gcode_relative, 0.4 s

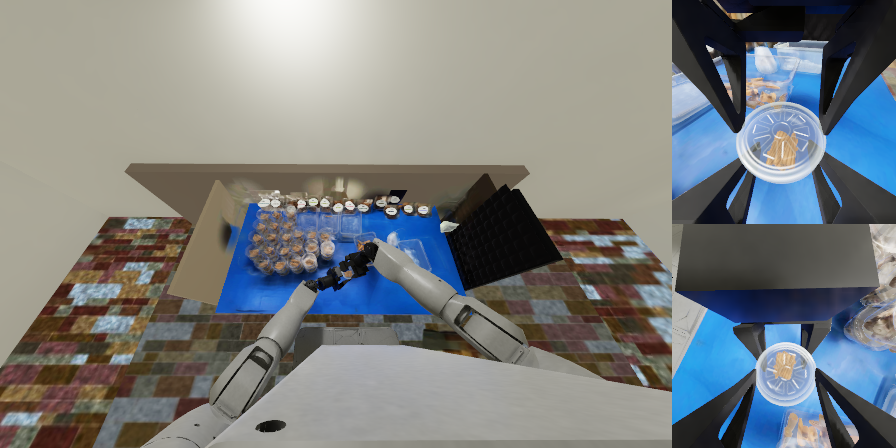R 426 -14 87, -18 43 -88, 92 39 1, 67. L 420 -5 43, 40 -85 -34, -90 -43 0, 55. Base. Camera 160 58 1001, 50 0 -86, 0 -100 0

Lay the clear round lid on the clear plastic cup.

T1 G91 G1 X-0.5 Y-0.2 Z-4.1 A0.0 B0.0 C0.0 S84.2
T2 G91 G1 X0.0 Y0.0 Z0.0 A0.0 B0.0 C0.0 S53.4
